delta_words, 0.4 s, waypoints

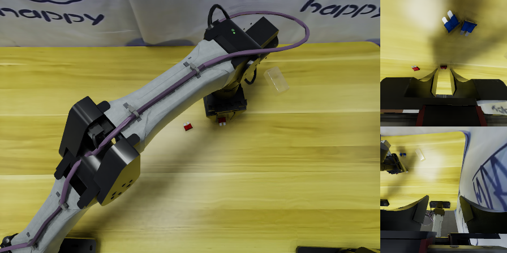R 365 317 120, -1 90 44, 100 1 -2, 87. L 70 607 172, 2 100 1, 99 -2 14, 32. Camera 629, -1 97 23, 100 1 0

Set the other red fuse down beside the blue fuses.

R right 0 L left 4 up 34 away 10 tipaway 4 ccw 4 tipright 4 open 1
